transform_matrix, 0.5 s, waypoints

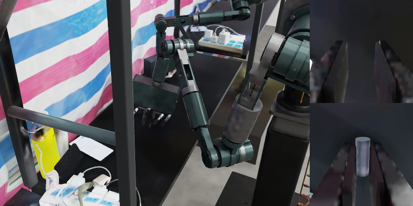R 570 -107 13, 0 0 -100, -32 -95 -1, 8. L 429 261 107, 20 5 -98, -94 -26 -21, 17. Camera -53 1131 816, 39 -75 -54, -88 -47 1
right matrix: 0.949 -0.315 0.004 0.570 -0.315 -0.949 0.005 -0.107 0.002 -0.006 -1.000 0.013; gripper: 0.008
left matrix: 0.262 -0.944 0.202 0.429 -0.965 -0.257 0.049 0.261 0.005 -0.208 -0.978 0.107; gripper: 0.017

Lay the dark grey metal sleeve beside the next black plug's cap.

right matrix: 0.949 -0.314 0.005 0.569 -0.314 -0.949 0.005 -0.107 0.003 -0.006 -1.000 0.039; gripper: 0.003
